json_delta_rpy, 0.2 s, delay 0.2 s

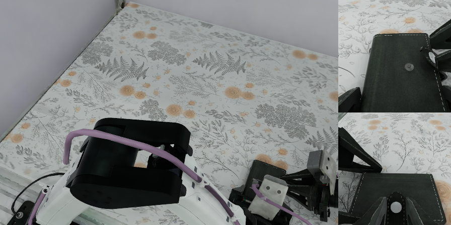R 278 -85 48, -2 94 -34, 100 2 0, 20. L 244 -49 22, 90 3 -44, 3 -100 -1, 74. Camera -119 -4 703, 56 26 -78, 42 -91 0

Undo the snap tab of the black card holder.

{"right": {"position": {"x": 0.8, "y": -7.3, "z": -5.4}, "rotation": {"roll": 0.1, "pitch": -0.1, "yaw": -0.2}, "grip": 0.42}, "left": {"position": {"x": -1.0, "y": -2.0, "z": -0.3}, "rotation": {"roll": -0.3, "pitch": -0.1, "yaw": -0.6}}}
